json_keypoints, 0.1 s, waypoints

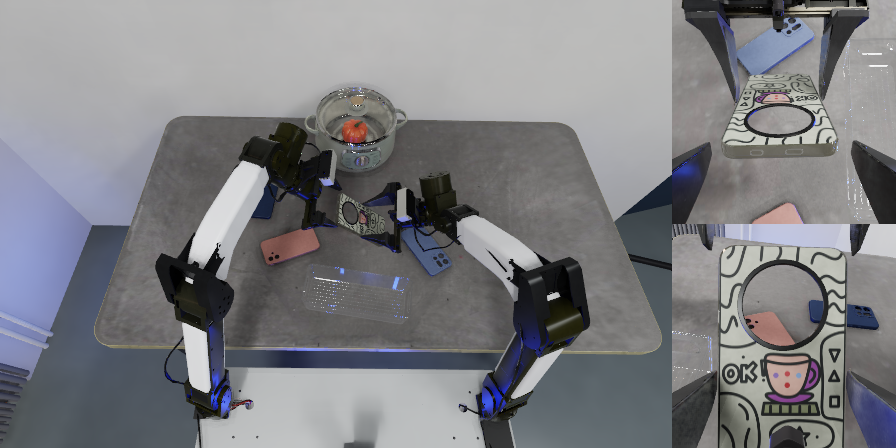R 376 -25 170, 12 90 -41, 99 -8 11, 80. L 375 48 233, 2 -64 -77, -99 9 -10, 87. Camera -89 50 925, 52 0 -86, 0 -100 1
{"right": {"points": [362.0, -133.4, 219.5, 326.9, -20.9, 164.8, 425.6, -28.8, 176.0]}, "left": {"points": [371.9, 125.1, 325.1, 321.7, 53.1, 227.4, 427.6, 43.5, 238.5]}}

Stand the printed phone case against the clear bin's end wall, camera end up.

{"right": {"points": [361.9, -133.3, 219.6, 347.0, -22.5, 166.8, 405.6, -27.3, 173.5]}, "left": {"points": [372.3, 114.1, 313.5, 322.8, 42.3, 214.9, 429.9, 34.1, 226.4]}}
